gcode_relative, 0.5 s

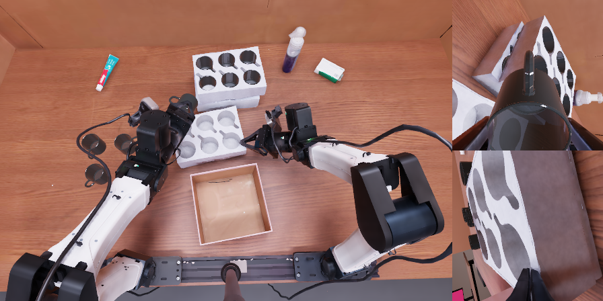R 345 -33 67, 21 82 -53, -10 -52 -85, 0. L 394 133 173, 84 -25 -47, 32 -47 82, 51. Camera 64 30 795, 33 -1 -94, -2 -100 0

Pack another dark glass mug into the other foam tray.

T1 G91 G1 X0.0 Y-0.8 Z-0.2
T2 G91 G1 X-43.3 Y-79.4 Z-31.9 A7.2 B34.1 C-5.1 S37.1
